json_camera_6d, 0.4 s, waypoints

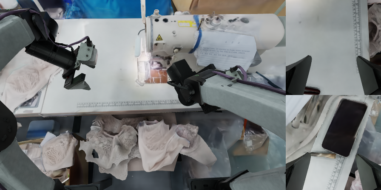R 250 -14 574, 76 -17 62, 38 90 -22, 87. L -189 -68 548, 66 31 68, -5 93 -37, 86. Camera 575, 2 -44 -90
{"right": {"position": [0.250, -0.014, 0.574], "rotation": [0.523, -0.406, -0.750, 0.380, 0.898, -0.222], "gripper": 0.087}, "left": {"position": [-0.189, -0.068, 0.548], "rotation": [0.748, -0.208, -0.630, -0.050, 0.929, -0.367], "gripper": 0.086}}

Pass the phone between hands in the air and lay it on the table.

{"right": {"position": [0.254, -0.013, 0.582], "rotation": [0.460, -0.337, -0.821, 0.293, 0.931, -0.219], "gripper": 0.087}, "left": {"position": [-0.183, -0.055, 0.538], "rotation": [0.720, -0.273, -0.638, -0.058, 0.892, -0.448], "gripper": 0.087}}
